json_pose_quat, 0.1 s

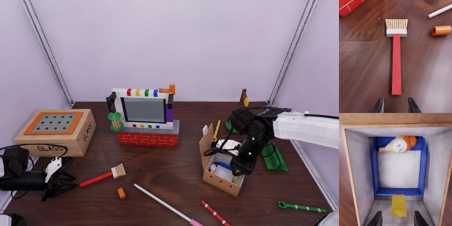R 241 -241 82, 8 13 -99, 88 -48 1, 39. L 208 338 42, 35 -69 -63, -89 -45 0, 30. Camera -158 -20 663, 77 2 -64, 2 -100 -1
{"right": {"position": [0.241, -0.241, 0.082], "rotation": [0.035, -0.859, -0.507, -0.067], "gripper": 0.039}, "left": {"position": [0.208, 0.338, 0.042], "rotation": [0.224, 0.771, -0.472, 0.364], "gripper": 0.030}}

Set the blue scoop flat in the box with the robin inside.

{"right": {"position": [0.244, -0.239, 0.069], "rotation": [0.031, -0.862, -0.503, -0.065]}, "left": {"position": [0.208, 0.338, 0.043], "rotation": [0.224, 0.770, -0.472, 0.365]}}
